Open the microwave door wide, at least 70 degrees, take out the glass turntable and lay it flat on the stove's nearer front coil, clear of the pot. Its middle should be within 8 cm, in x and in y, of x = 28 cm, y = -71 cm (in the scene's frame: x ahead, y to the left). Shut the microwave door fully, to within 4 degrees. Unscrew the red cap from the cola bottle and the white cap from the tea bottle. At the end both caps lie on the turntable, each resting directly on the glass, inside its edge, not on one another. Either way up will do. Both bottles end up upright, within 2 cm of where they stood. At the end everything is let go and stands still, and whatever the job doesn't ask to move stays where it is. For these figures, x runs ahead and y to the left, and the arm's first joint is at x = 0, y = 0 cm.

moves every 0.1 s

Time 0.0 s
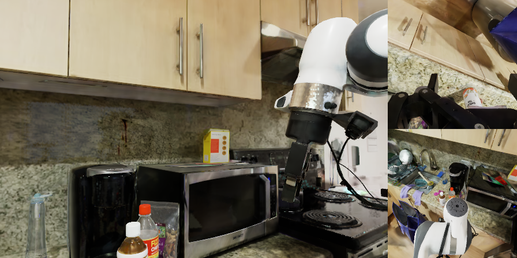C497 R547533372475597504454492412088e669462313

R501500505500501500465
R502500509500501500465
R506499524501503501469
R510498537502504501479
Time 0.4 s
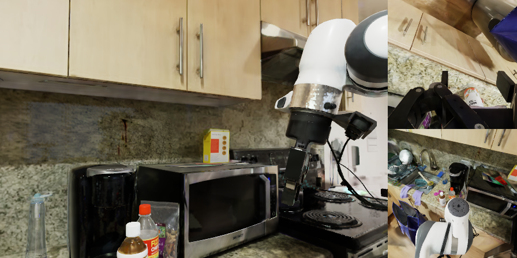C497 R548533374474597504453491412059e669461313

R515497558504506501489
R518496573505507501500
R520495586505508501500
R521495594505509501500
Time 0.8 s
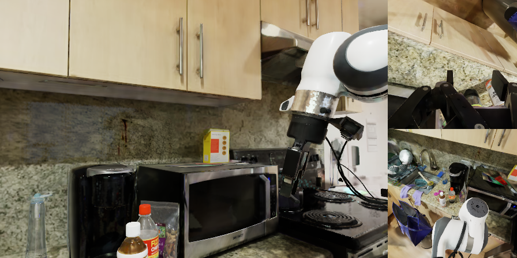C497 R554532393472596509446492416052e666460314

R521495599506510501500
R521495600506510500500
R521495601506510500500
R522495601506510499500
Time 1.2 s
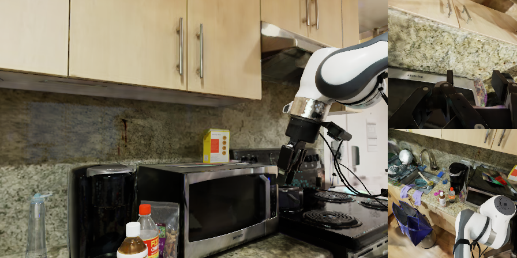C497 R561531420470594516437493423052e658456319

R522495602506510499500
R523495603506510499500
R522495603506510499500
R521495603506510500500
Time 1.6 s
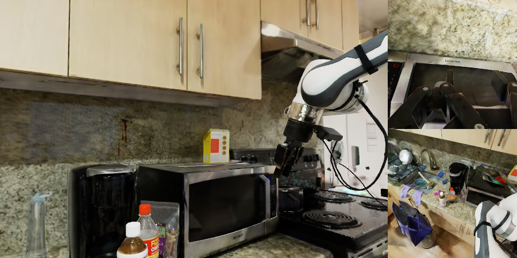C497 R569530448472593524429497430052e647453330

R519495598505509500500
R518495595505509500500
R514495583504507500500
R512496573504506500500
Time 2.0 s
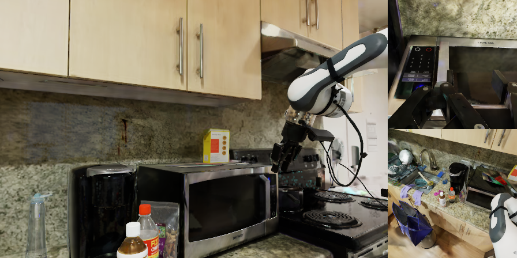C497 R575530471473591530422498437052e635453341

R507496555503504500500
R505496542503503500500
R502495528
R501495518
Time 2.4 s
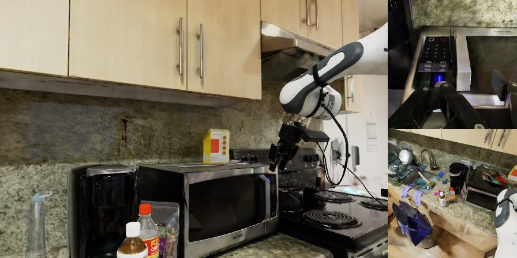C497 R576530482474591533420499440052e629454347

R501495512
R502495509
R502495508
R502495508
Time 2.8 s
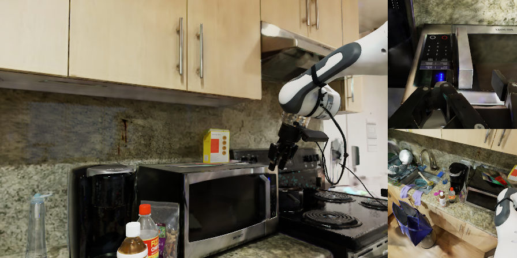C497 R576529483474591533420499440052e628454348

R502497507
R501499505
R500500503
R499500502
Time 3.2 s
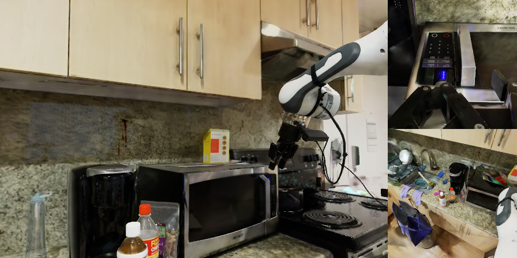C497 R576529484474590534420500440052e627454348

R499499502
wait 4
R499502502
R499505502
R496511505501500500500
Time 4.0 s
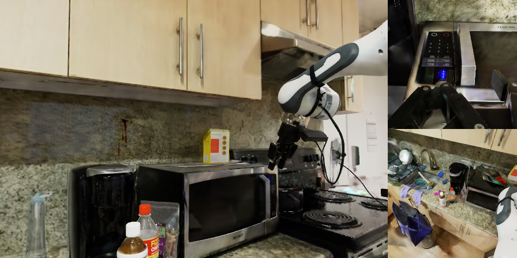C497 R576529484474590534420499439052e627455349

R494516507
R490524511503501501500
R488531513504501502500
R486536514504501503500
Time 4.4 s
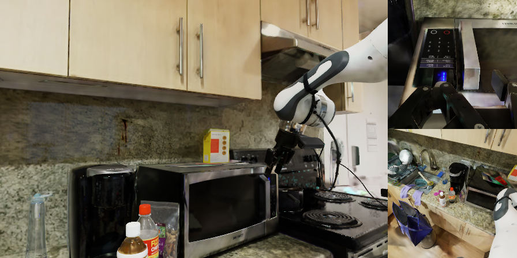C497 R574535488472589536420499440052e623456352

R485539512504500503500
R487534510504500502500
R489529508503500501500
R492520505
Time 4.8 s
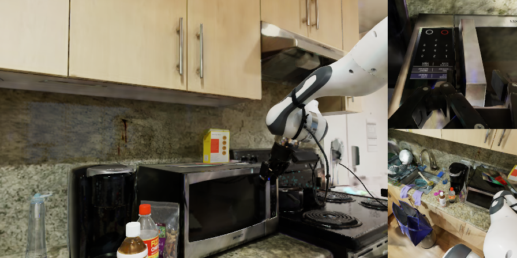C497 R570546492471588539420500440052e617459357

R495513503502500501500
R497505501
R498500500
R498498498
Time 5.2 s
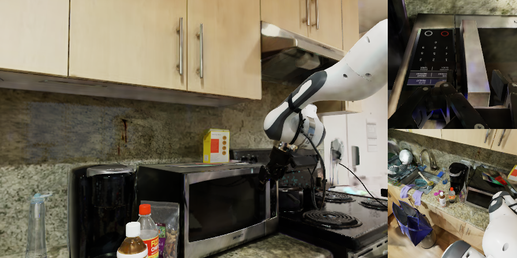C497 R569548493471587540420500440052e615460358

R498498498
R498498497
R498498497
R498498497
R498498497
R498498497
R498499497
R499499497
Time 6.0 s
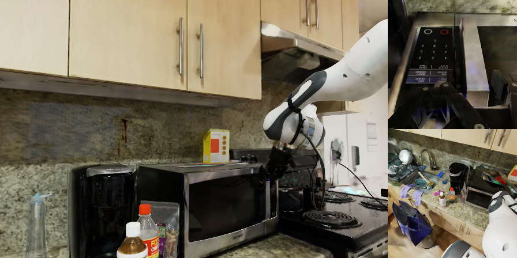C497 R568548493471587540420500440052e615460358

R500499496
R501499496
R501499496
R501499496500500501460
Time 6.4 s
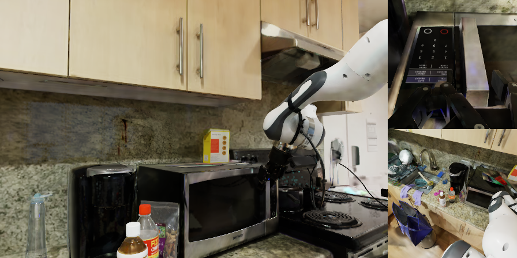C497 R568548493471587540420501440052e615460358

R501499496500500501460
R501499496500500501460
R501500496500500501462
R501500496500500501472
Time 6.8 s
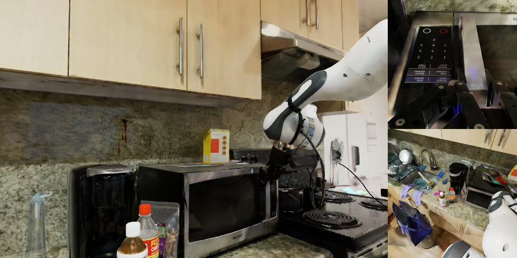C497 R568548493470586540420500440025e615459358

R502500497500500500475
R502500497500500500475
R502500497500500500475
R502500497
R502500497
R502500497
R502500497
R503500494499501500490
